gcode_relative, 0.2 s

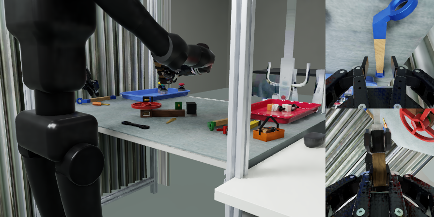R 432 -49 199, -15 98 -17, -70 -22 -68, 23. L 466 497 46, 52 7 -85, -13 99 0, 44. Camera -503 -952 289, 71 68 -19, 69 -72 -1

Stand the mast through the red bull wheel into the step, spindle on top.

T1 G91 G1 X-3.7 Y10.0 Z0.3 A-1.0 B6.7 C-4.2 S12.8
T2 G91 G1 X0.0 Y0.0 Z0.0 A0.0 B0.0 C0.0 S43.9
